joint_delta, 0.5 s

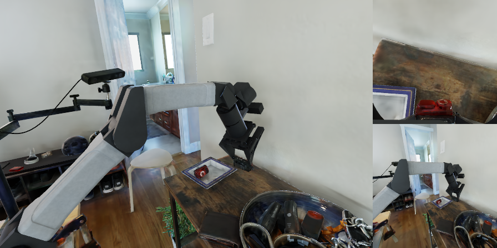R joints 4 144 140 -55 -3 -11, 570 44 102, 52 9 -85, 27 -96 6, 60. Camera 194 -357 410, 41 86 -31, 89 -45 -8

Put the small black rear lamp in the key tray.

R582482496480552600459
